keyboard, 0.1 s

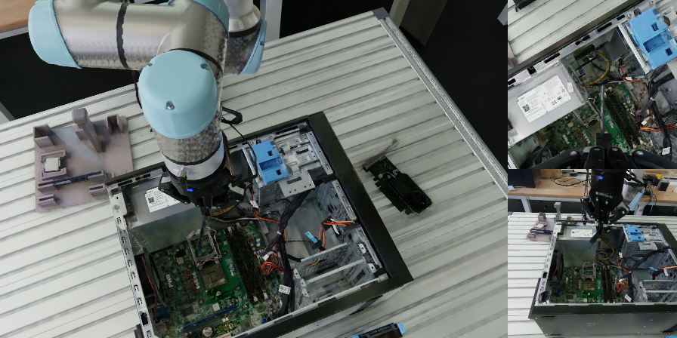R -75 649 265, 0 100 0, 99 0 -16, 2. Camera 887, 0 89 46, 100 0 0

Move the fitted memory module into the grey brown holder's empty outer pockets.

> a25 f1 w11 e4 x2
